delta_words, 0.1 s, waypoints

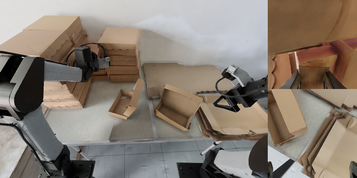R 342 361 289, -27 87 40, 84 1 54, 94. L -250 370 620, -12 24 96, -1 97 -25, 29. Camera 572, -2 72 70, 100 3 0

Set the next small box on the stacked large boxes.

R right 0 tipaway 0 close 1 L right 1 up 17 near 6 tipaway 0 close 3
